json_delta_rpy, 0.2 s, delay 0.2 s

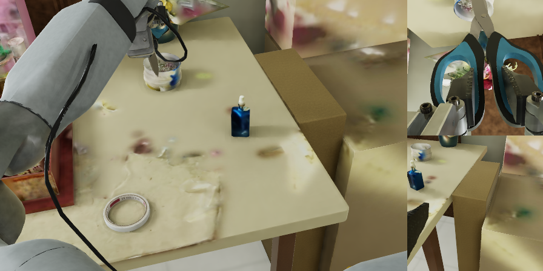R 423 -338 218, 94 23 -24, 24 -97 3, 100. L 807 155 271, 81 -13 -58, 15 99 -1, 24. Camera -58 227 696, 75 -15 -64, -24 -97 -5

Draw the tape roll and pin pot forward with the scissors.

{"left": {"position": {"x": 42.9, "y": -13.4, "z": -6.2}, "rotation": {"roll": 0.0, "pitch": 0.1, "yaw": -0.8}, "grip": 0.00}}
